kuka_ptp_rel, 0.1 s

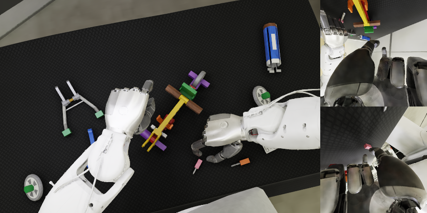R joints 104 -36 -66 99 -80 -36 23, 295 -83 39, -34 38 -86, -68 -73 -6, 16, tips -40 -84 194, -38 -107 194, -20 -77 100, 0 -78 94, 18 -84 82. L joints 38 -45 33 112 -130 -1 -25, 471 30 182, 45 -44 -78, 85 -5 52, 16, tips -41 83 191, -40 107 191, -22 77 101, -3 78 96, 16 84 85. Camera 239 62 940, 25 -6 -97, -24 -97 0

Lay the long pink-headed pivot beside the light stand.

R: PTP_REL {A1 -0.74, A2 0.11, A3 0.91, A4 0.39, A5 0.03, A6 0.29, A7 -0.50}
R: GRIP(17.8)
L: GRIP(17.7)
